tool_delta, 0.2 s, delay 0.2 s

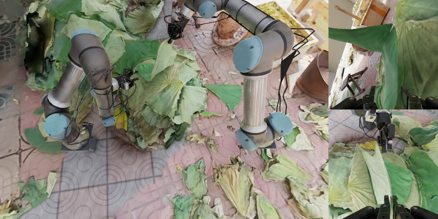R 28 793 837, -49 82 -29, -60 -7 80, 6. L -196 950 694, 64 41 65, -3 86 -52, 46. Camera 1196, -1 91 42, 100 1 0

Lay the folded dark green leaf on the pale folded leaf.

R500503499501500500494 L501502501502500499501
